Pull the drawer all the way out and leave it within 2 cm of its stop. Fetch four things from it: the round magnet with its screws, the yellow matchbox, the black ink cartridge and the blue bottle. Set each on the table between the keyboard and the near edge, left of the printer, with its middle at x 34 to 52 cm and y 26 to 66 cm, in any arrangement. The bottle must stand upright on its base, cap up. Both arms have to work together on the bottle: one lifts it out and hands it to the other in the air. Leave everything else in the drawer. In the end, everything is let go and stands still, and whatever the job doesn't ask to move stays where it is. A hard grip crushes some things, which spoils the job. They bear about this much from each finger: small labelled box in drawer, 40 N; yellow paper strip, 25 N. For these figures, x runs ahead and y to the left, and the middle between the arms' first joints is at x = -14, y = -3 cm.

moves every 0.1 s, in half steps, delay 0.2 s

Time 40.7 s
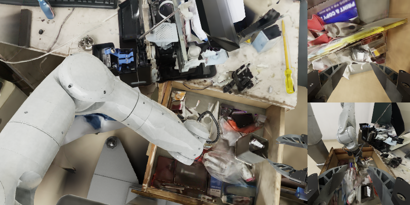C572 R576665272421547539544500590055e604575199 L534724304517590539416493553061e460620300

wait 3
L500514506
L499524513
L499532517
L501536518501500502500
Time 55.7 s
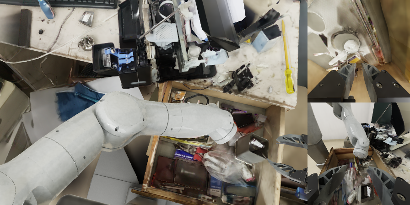C572 R576665272421547539544500590055e604575199 L522734312468590529434500425013e478633283

L510504491e503510489
L510508491
L512506490
L514504490
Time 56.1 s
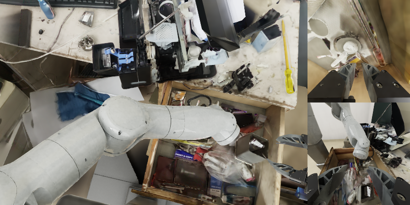C572 R576665272421547539544500590055e604575199 L524734311467590529434500425013e479634281

L513504488
L513502488
L511502488
L512504490
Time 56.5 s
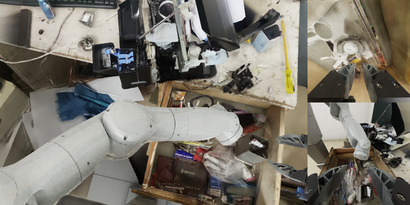C572 R576665272421547539544500590055e604575199 L526734311468590529434500425013e482634278

L510504493
L508504493
L504504493
L502504493e494506500
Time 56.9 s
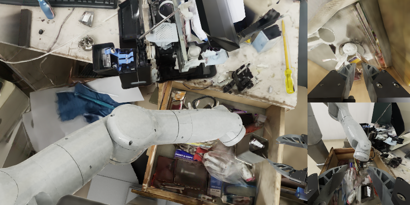C572 R576665272421547539544500590055e604575199 L528734310468590529434500425013e484634276

L502504493
L500506492
L500500500500500500500
hold
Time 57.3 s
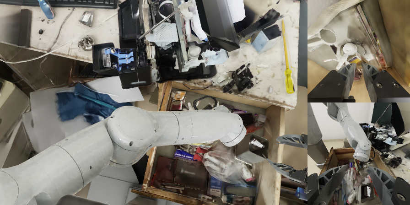C572 R576665272421547539544500590055e604575199 L529734310468590529434501425013e484634275

L500498500
hold
hold
hold
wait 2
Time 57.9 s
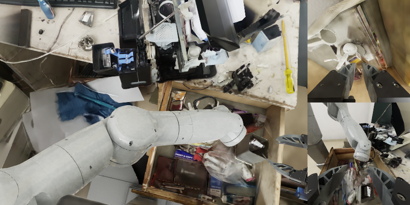C572 R576665272421547539544500590055e604575199 L529734310468590529434501425013e484634276

L499492496500512500540
L496484495500526500540
L496486495500544500540
L498492492499556498528
L497496488498562499515
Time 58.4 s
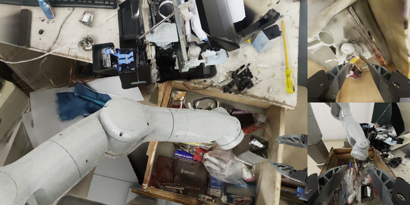C572 R576665272421547539544500590055e604575199 L528732310472590533425500434050e479633281

L496496487498562501505
L499496488500554500500
L497498490500546500500
L497500497500526500500
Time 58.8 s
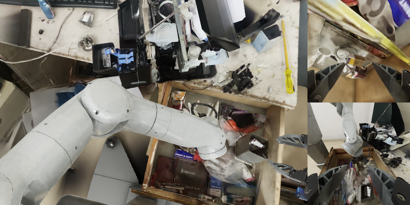C572 R576665272421547539544500590055e604575199 L528732308488591540405500470071e470630290

L498500499500508500500
hold
hold
hold
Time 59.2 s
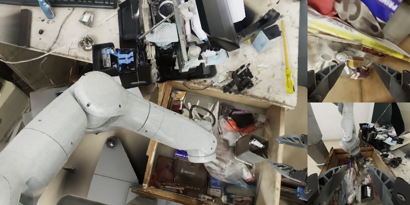C572 R576665272421547539544500590055e604575199 L527732307494591542401500485071e466629293

hold
L500484494494496500480
L499470484487492498480
L503462480477478492487
L500464479470466490500
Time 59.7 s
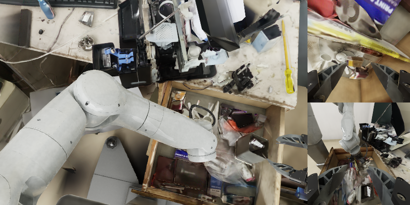C572 R576665272421547539544500590055e604575199 L526730306493592539401500483058e465628294

L501470489473458485500
L502476493477456484500
L503484495479456483500
L506486498480454483500
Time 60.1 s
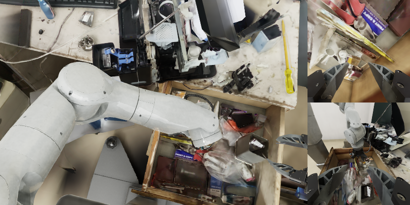C572 R576665272421547539544500590055e604575199 L526724302493598520408502460051e459627297

L502490501482452482500
L503490503484452482500
L503492503486452481500
L506494505488452481500
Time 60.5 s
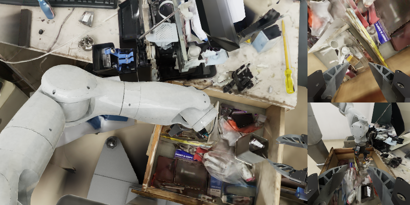C572 R576665272421547539544500590055e604575199 L526721303501600506427505432051e450631297

L504496505490452480500
L504498507492452479500
L504502507494452479500e460560449
L506504505494452481500e473586412
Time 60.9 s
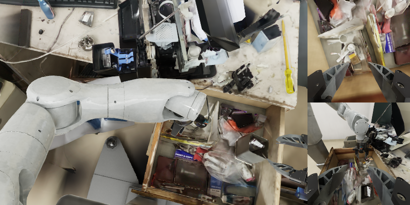C572 R576665272421547539544500590055e604575199 L526720305514599503455508411051e442639292

L507512504494452481500
L512520499492452479500
L512528497493466483500
L510532497495478491500
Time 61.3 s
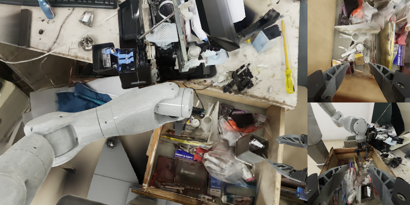C572 R576665272421547539544500590055e604575199 L527721309525596509487513402051e438653276

L504522499497490497500
L503508495e509508481
Le507506488
L503502495
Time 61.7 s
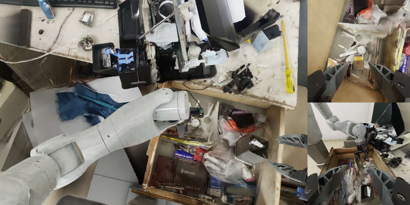C572 R576665272421547539544500590055e604575199 L529726309529595511501511401051e440660265

hold
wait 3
L502512501
L507524502
L509534502
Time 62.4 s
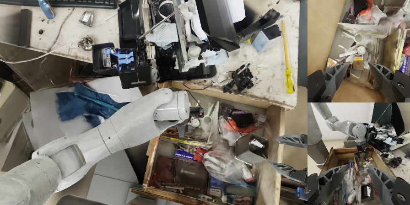C572 R576665272421547539544500590055e604575199 L529726309529595511501511401051e442660263

L510538499e530508473
L508534500e529508471
L507528496
L502522501
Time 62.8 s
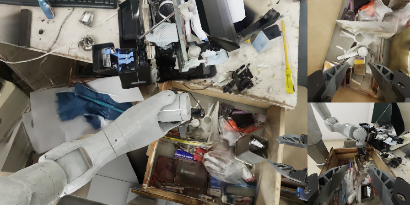C572 R576665272421547539544500590055e604575199 L531732310529595511501512401051e446661261

L502516501
L502510499
Le507502490
Le505502490
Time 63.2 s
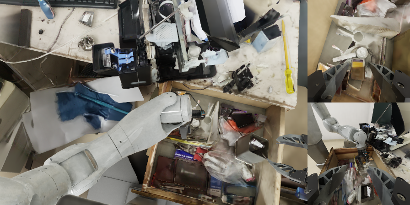C572 R576665272421547539544500590055e604575199 L532736310529595511501511401051e449661259

hold
L499500498500498500492
L499500498500500500492
L498500501500500500484
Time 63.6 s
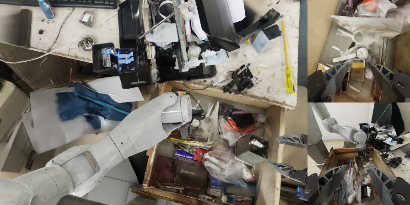C572 R576665272421547539544500590055e604575199 L533736310529595511501511401049e450662258

L498500501500500500484
L498500501500500500484
L499500502500500500484
L499500502500500500484
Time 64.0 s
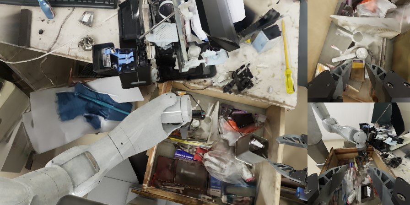C572 R576665272421547539544500590055e604575199 L533736309529595510501511401031e449662258

L500500500500500500492
L500500500500500500492
L500500500500500500492e484494525
Le471486550
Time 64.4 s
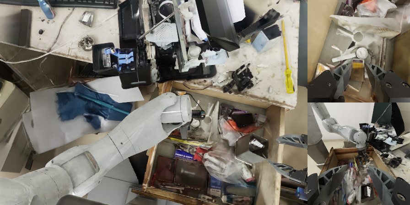C572 R576665272421547539544500590055e604575199 L532736310529595511501511401030e449661258

L497500503e468478563
Le471472567
L490502509506500505490e473466572
L480506516509500508490e475458578
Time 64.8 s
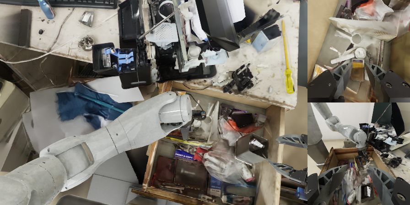C572 R576665272421547539544500590055e604575199 L534736308532594508502508400030e445659265

L474510518509500510490e478450581
L474510518507500508490e480440589
L478510510502498506490e484426603
L476510509502496506490e488408618
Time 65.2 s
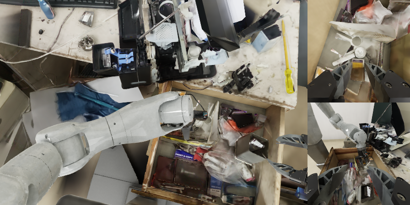C572 R576665272421547539544500590055e604575199 L535735308532594509501510400030e443656273

L474512512502496508490e493390633
L470512513502496508490e501370648
L467514514502494508490e511350659
L461516515501494510490e522330671
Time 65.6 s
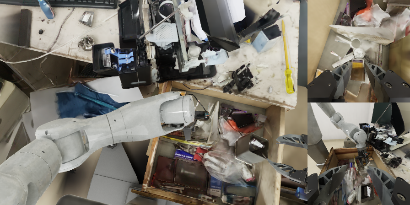C572 R576665272421547539544500590055e604575199 L537734308533594509500510400030e443654275

L457518517501492510490e527324671
L453520518501492512490e527326665
L447522519501490512490e526330661
L444524522502488514490e525332657
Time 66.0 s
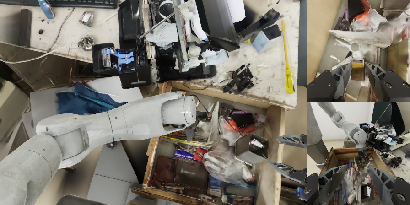C572 R576665272421547539544500590055e604575199 L539733307535593508498510401029e443653277

L438526524502488514490e523336652
L435528527503486516490e524340647
L431530528503486516490e523342643
L426532532501484518490e521346638
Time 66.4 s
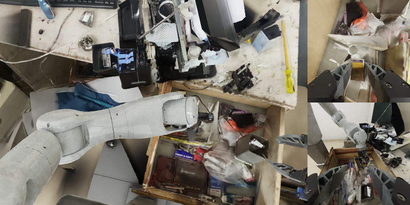C572 R576665272421547539544500590055e604575199 L541733306537593508496510401029e444651280

L422534533501484518490e520350634
L419534536502482520490e519354630
L415536539502482520490e518358626
L412538542502480520490e516360620
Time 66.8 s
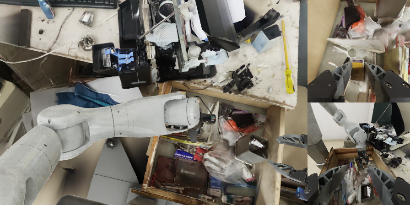C572 R576665272421547539544500590055e604575199 L543732304538592507494510401029e444649282

L408538543502480522490e515364616
L405540546502478522490e514368613
L402540549502478522490e512372607
L400542552503476524490e511376603
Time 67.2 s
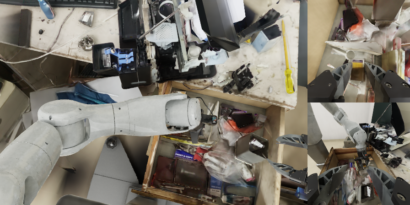C572 R576665272421547539544500590055e604575199 L545731303539592506493509401029e445647284

L398542552505476524490e512380599
L397542555505476524490e510384593
L396542557505474524490e509390589
L394542558505474524490e508394585
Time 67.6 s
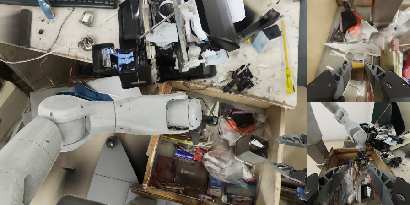C572 R576665272421547539544500590055e604575199 L545731302540592505492509401029e445645287

L394542560505474526490e507398581
L405536554504476522490e508408571
L410532555504478520490e505422559
L415530552504478520490e503436547
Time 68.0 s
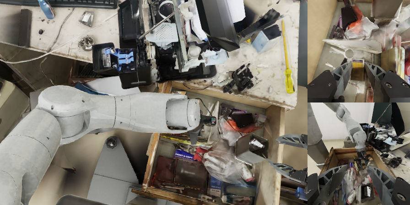C572 R576665272421547539544500590055e604575199 L543732303538592506493509401029e446641291

L423526549505480517490
L435522542504484515490
L446520528501486512490e499472519
L454516522501488510490e501472518
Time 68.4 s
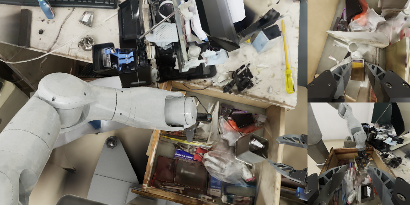C572 R576665272421547539544500590055e604575199 L539734306535593509496510401029e447635295

L453516530503488512490
L453516526501486512490
L453516526501486510490
L467510516500490506490
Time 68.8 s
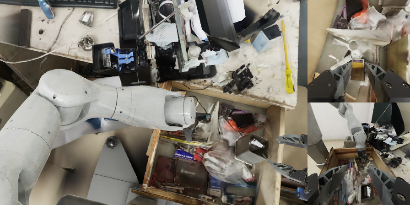C572 R576665272421547539544500590055e604575199 L537735307533594509497511401029e447633296

L481506506497492505490
L491504498
L496502499
L494502502
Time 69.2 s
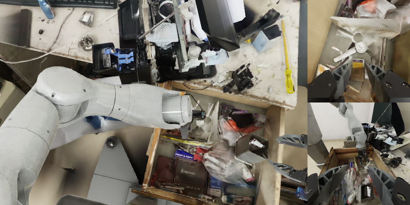C572 R576665272421547539544500590055e604575199 L533736309530595511501511401029e446632297

hold
hold
hold
hold
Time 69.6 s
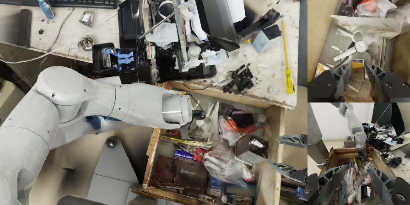C572 R576665272421547539544500590055e604575199 L533736309529595511502511401029e446632297

L496484499
L491468496
L494442485499498498490
L497428474499494498490
L499404452499488496490e462480513
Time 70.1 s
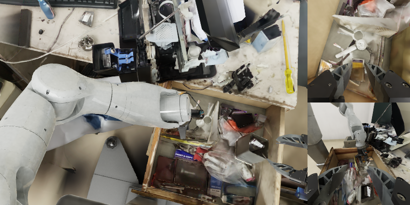C572 R576665272421547539544500590055e604575199 L530733309528595511503511401029e444630298

L498388436499482496490e462486507
L490372438501480498490
L483366442501476496490
L454376470498474494490e448460515
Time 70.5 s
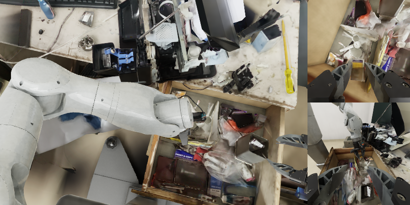C572 R576665272421547539544500590055e604575199 L527714300525596515514511402029e435627300

L426388496498472494490e433420528
L392416529506474498490
L378442525504478499490
L367466522500478500490e372436466
